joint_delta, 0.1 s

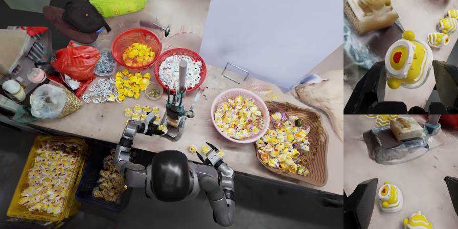R joints 45 -23 -15 -28 12 -10 45, 144 -167 124, 74 54 -40, 63 -76 15, 65. L joints -33 34 -16 2 -24 61 -64, 255 46 96, 0 -84 -54, -75 -36 56, 43. Camera -37 6 1113, 35 -2 -94, -3 -100 1

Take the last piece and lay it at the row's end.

R445507564517451471505502 L544441563475461565527457
